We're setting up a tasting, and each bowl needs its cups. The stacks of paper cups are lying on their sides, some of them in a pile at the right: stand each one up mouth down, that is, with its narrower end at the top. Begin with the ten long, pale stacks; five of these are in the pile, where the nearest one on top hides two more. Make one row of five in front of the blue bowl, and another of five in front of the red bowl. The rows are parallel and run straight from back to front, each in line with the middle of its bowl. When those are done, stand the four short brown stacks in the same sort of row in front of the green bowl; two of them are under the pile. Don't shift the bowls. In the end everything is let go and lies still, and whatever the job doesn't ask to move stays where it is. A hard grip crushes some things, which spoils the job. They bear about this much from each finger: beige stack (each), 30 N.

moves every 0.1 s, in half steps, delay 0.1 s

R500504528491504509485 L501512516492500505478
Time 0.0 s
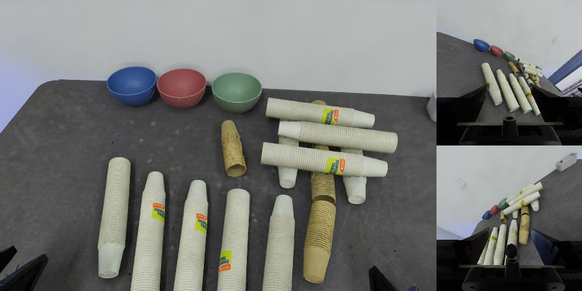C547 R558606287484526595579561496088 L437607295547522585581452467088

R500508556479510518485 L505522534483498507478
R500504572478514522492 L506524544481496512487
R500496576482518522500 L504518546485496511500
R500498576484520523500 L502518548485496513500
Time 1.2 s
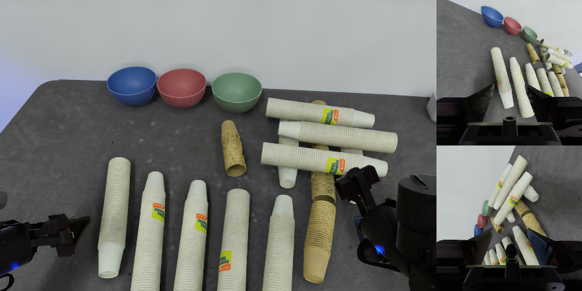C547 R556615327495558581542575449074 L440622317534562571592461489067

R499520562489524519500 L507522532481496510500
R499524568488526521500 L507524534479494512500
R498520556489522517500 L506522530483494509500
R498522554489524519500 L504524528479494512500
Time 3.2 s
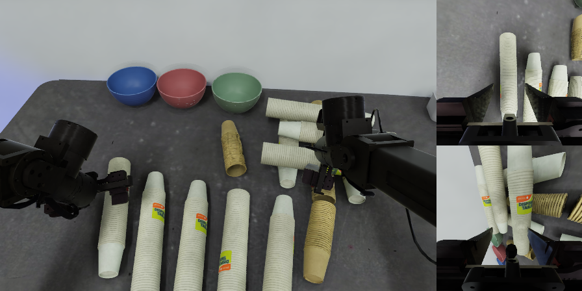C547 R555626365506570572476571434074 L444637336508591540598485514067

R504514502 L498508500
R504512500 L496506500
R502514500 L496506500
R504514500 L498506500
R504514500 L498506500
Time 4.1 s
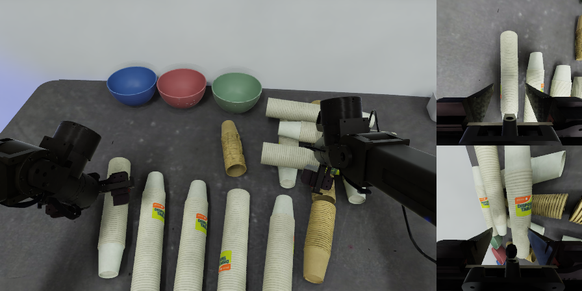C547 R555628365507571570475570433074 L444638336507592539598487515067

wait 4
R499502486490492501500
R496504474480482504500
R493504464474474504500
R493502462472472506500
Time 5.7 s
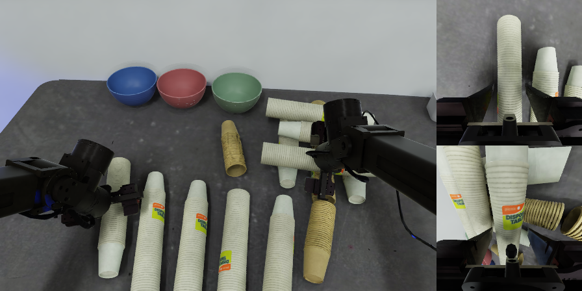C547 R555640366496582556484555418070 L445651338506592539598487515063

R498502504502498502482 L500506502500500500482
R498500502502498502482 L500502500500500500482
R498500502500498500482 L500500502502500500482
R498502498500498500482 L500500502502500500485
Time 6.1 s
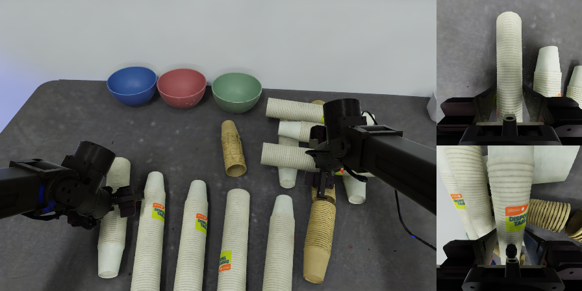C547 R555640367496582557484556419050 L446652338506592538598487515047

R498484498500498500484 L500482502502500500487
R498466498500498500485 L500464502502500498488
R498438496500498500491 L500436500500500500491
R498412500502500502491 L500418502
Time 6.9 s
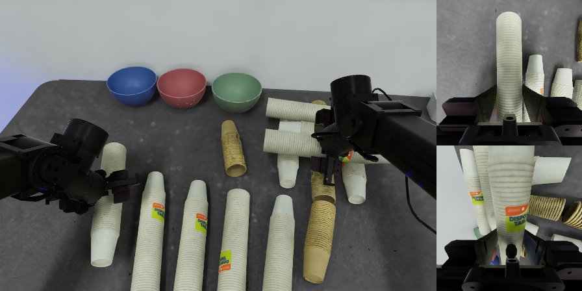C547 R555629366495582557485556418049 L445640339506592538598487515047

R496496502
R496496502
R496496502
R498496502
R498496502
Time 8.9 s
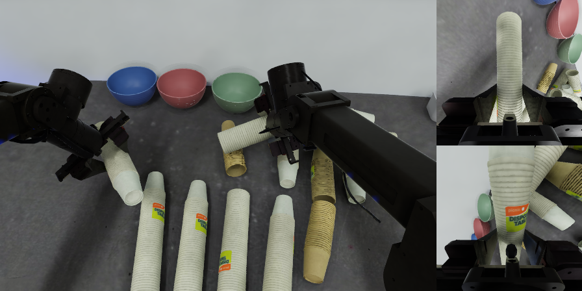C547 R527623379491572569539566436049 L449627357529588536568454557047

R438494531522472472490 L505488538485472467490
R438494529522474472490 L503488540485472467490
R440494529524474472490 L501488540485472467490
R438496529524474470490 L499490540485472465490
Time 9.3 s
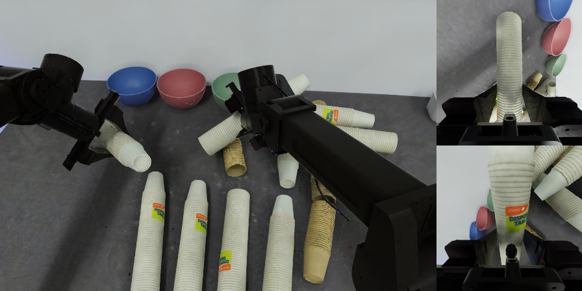C547 R514622384489564576560566454049 L448624366539584537545447572047

R440496529524476472490 L497492538485474465490
R442498527524478472490 L497494538485474465490
R442500525526478472490 L495496539483474465490
R442502523526478472490 L493498541483474465490
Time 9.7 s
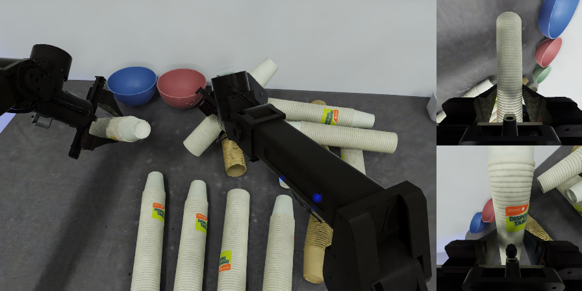C547 R501623388485555582576560474049 L446621374549578539520446582047

R441502521526478472490 L491500539483476463490
R445504518526478472490 L489502537483478463490
R447502518528478474490 L487502537483478463490
R447502518530480474490 L487500535483478463490
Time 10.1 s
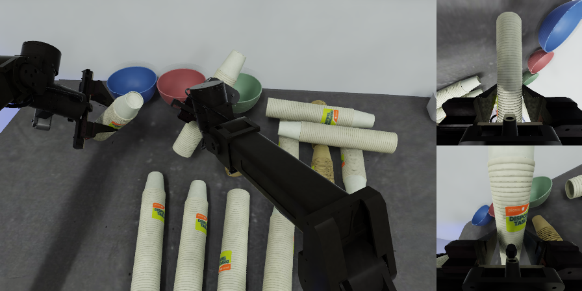C547 R490624391480545587587549495049 L443621382558571541495453588047

R449502516530480472490 L487500533483480461490
R449502512530480472490 L487500533483482459490
R453500510530480472490 L486498531483482459490
R455500510530480474490 L488498529483484459490
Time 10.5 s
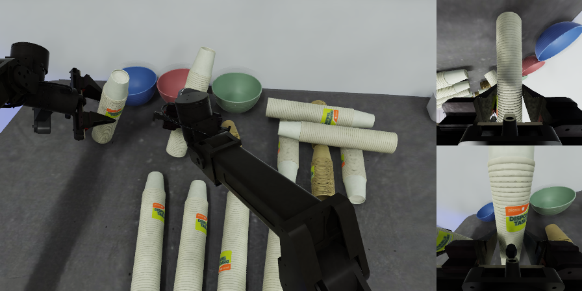C547 R480626393475533591594533514049 L439621389566561543473466590047

R456500507530480474490 L488494527483486457490
R458504505532480473490 L488496523483488457490
R472502504521486482490 L495498512488494471490
R476504504519488486490 L495500510488496473490
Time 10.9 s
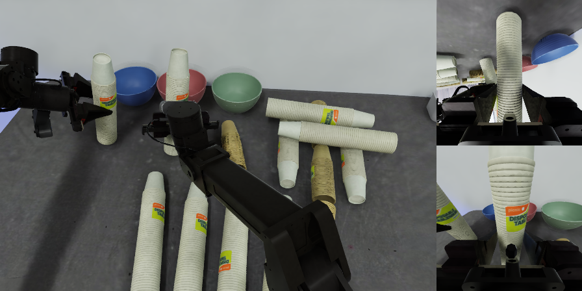C547 R473627394468523592595515529048 L435620394573550546457482589046

R480504504519490486490 L497502510488498471490
R478508504519490486490 L497506510488498471490
R482514501513492489490 L496512506490500479490
R486514501507494493490 L500514504493502485490
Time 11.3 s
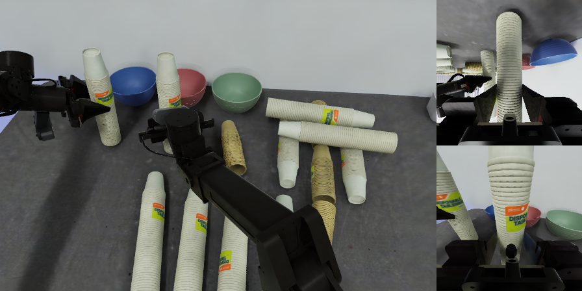C547 R470628395465516592594505534048 L433621396578543546452493588046

R492518501506496496490 L504516502495502486490
R492524501504496496490 L506518502495502486490
R492528501504496496490 L506518500495502488490
R494528500 L506512498497504490490
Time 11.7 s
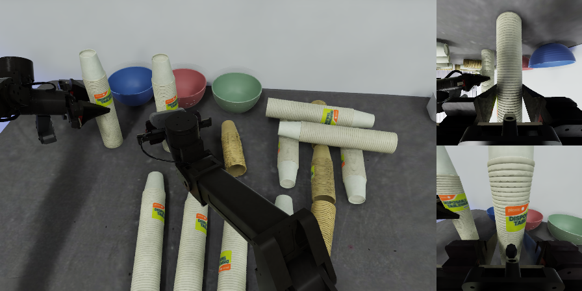C547 R469628395464512593593502536048 L433623397580540546451498587046

R496528498 L506510498497504492490
R498530498496498496490 L506508496498504494490
R498530498496498496490 L506508496498504494490
R498528498496498496490 L506508496498504496490
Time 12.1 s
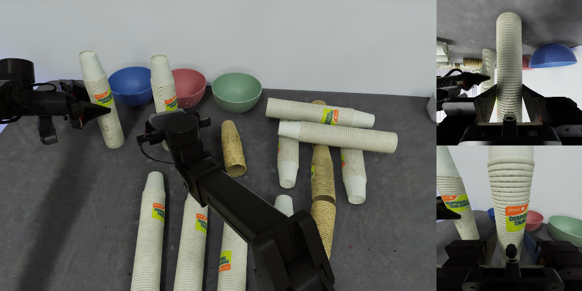C547 R469628396464511593593501536048 L433623397580539546451498587046

R498528498494498496490 L506508496498504496490
R498528498494498496490 L504508496
R498528496494498496490 L502506498
R498524496494498496490 L502506498
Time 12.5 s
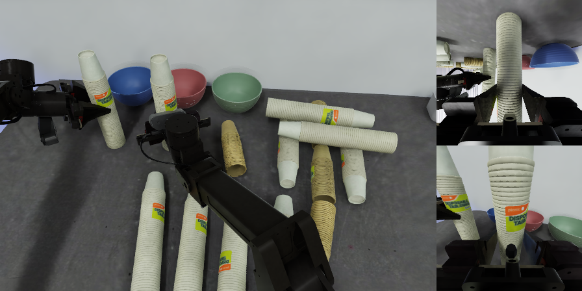C547 R469628396464511593593501536048 L433623397581537544452499588046

R500524498494498496490 L500506498
R500522498494500496490 L500506500
R500520498494500496490 L502506500
R500520498496500496490 L500506500
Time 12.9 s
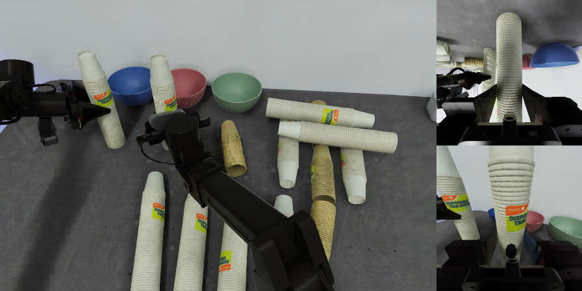C547 R469628396463510592593501537048 L433623397582537544453499588047

R500520498 L500506500
R500518498 L500504500
R500518498 L500504500
R500518498 L500504500
R500518498 L500504500
R500518498 L500504500
R500518498
R500518498
R500518498
R500518498496500498530 L500502500500500500531
R502518498496500498530 L500502500500500500531
R500506500498500500519 L500498500502500498521
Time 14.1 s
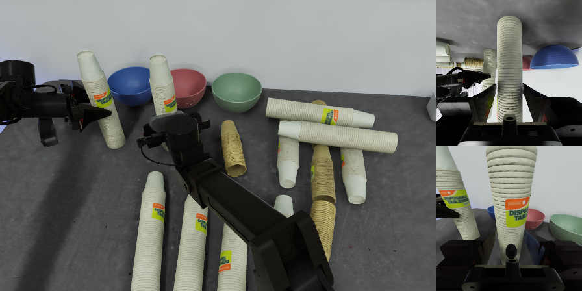C547 R469638394463520591593499538074 L434626396581539543452502588072

R500452506511502507500 L498484502
R501436508515502509500 L498480502506500500500
R500458504510502505500 L500480502506502500500
R500480502 L500488500
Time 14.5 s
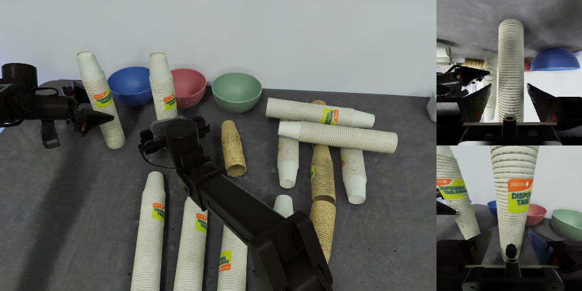C547 R469633395463515592593500538076 L434625397581538544452500588075

R511490481498500496500 L478496482504504504500
R519492462493500491500 L455502467505506508500
R532484453489502483500 L444504454509512515500
R540486453484502473500 L449510444514516521500
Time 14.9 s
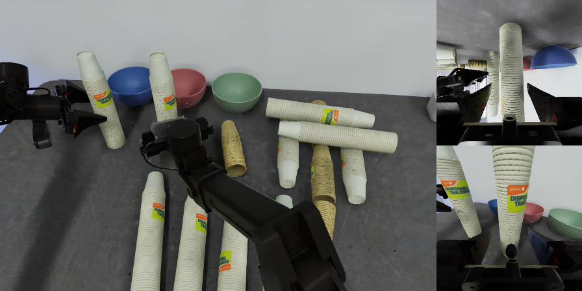C547 R472632389464522591593497538076 L427624392581540543455495589075

R551496462479502466500 L471514436516524525500
R558506469475502462500 L489512435518530529500
R571514480475504458500 L503516436516532529500
R577516488476504456500 L507516437516534527500
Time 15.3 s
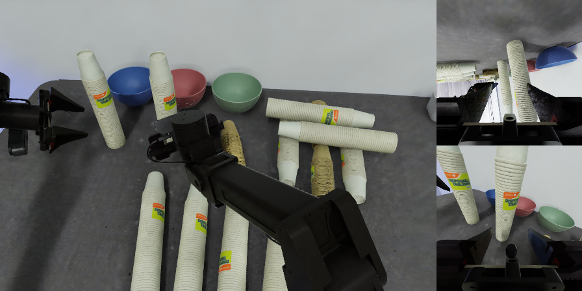C547 R481629383471540587591483538076 L423626380581548534472481594075

R582514497481504457500 L519516438514534525491
R582510501483504459500 L529516439512536525491
R581502508487504461500 L540514443510538525494
R579498510487502463500 L542514444508538525500
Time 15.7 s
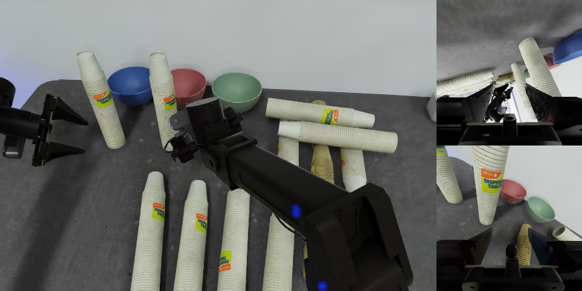C547 R496630383485555582585465539076 L428628370579558520497470595067

R579498512487502463500 L544516444508538523500
R581502512487502465500 L544516446508538523500
R583508507487500465500 L544514448506540522500
R580514502485498465500 L544514448506540522500
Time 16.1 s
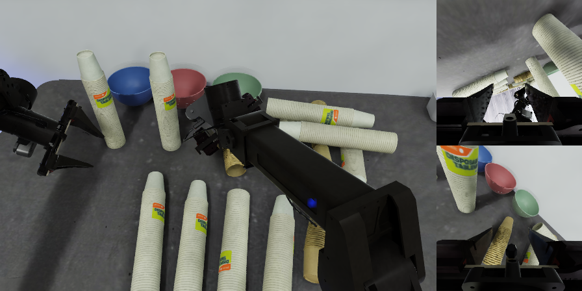C547 R510628386498562579576450541076 L437630361574567505524466591067

R578512500483498465500 L542512448506540520500
R576506498483496467500 L540514451506540520500
R575508490483494467500 L536512453508540519500
R575510488481494467500 L534510453508540519500
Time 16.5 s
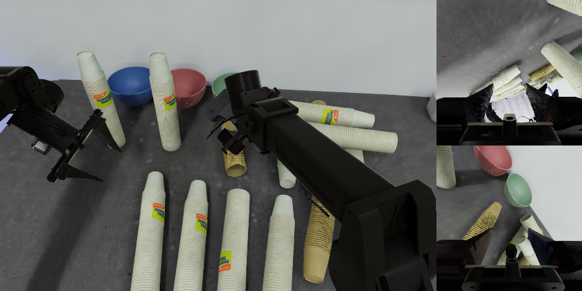C547 R524628386509568573564440548076 L446632353566575491549467580067

R569502486483492469500 L533508455508538519500
R565496485484490471500 L531508457508538519500
R563496483484490471500 L529508460508538519500
R563496483484490471500 L525506460510540519500
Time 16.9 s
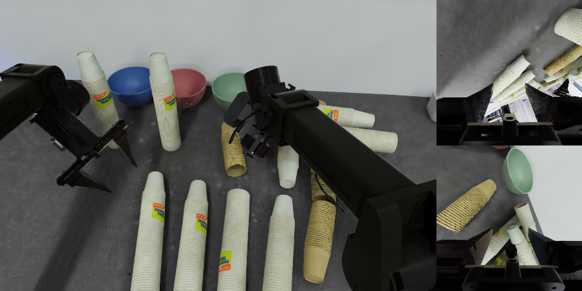C547 R536628383518572567550435557076 L453634346554582481570469564067

R559496483486490471500 L523504462510538519500
R555494484486488471500 L521502464510538519500
R553496484486488473500 L519504464510538519500
R551498486484488473500 L517502467512538519500
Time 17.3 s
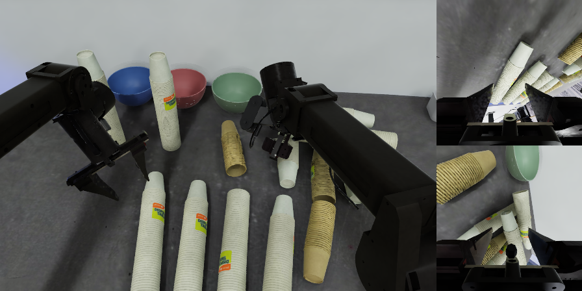C547 R546626381526574563535433565076 L459635339539589475586473543067

R549498488486490475500 L516500469512536519500
R543500489486490477500 L512502473510532519500
R529500492491494485500 L505504482507524515500
R526502494491494489500 L501504484505520512500
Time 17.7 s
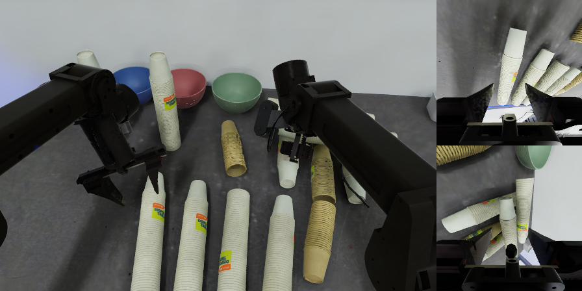C547 R553626380532574559522434572076 L463635335526593475595480523067

R522502496493494489500 L501504484505518512500
R524502496493496489500 L501504486507518511500
R520502498495498490500 L505504488507516509500
R516508501496498494500 L501508492505512508500
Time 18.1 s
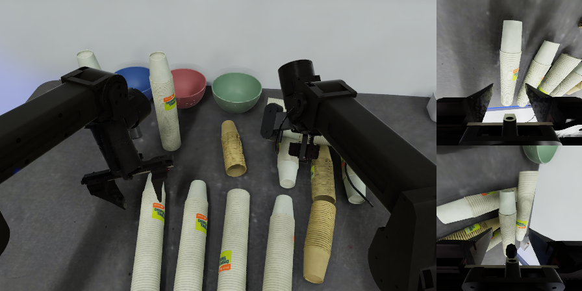C547 R556625379535574558516434574076 L465636332519595476598483512067

R514512503496498496500 L498512496502508506500
R514516505496498496500 L498512496502508506500
R510514503 L500508496502506504500
R506510502 L498504496
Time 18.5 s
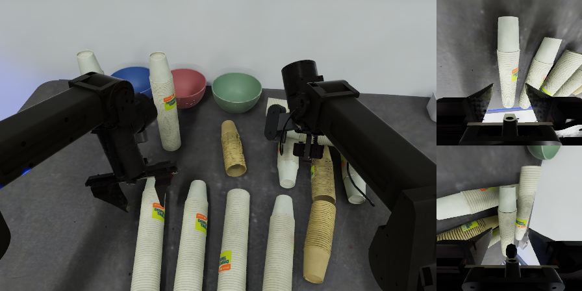C547 R558627380536574557514435575076 L465638332516596477599485508067

R504506502 L496498498
R504508500 L494498498
R504508500 L494498498
R504508500 L494498498
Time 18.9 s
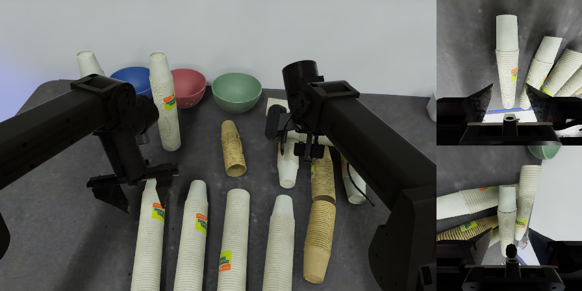C547 R559627380536574558513435575076 L465638332516596477599485508067

R502508498 L496498498
R500504498
hold
hold
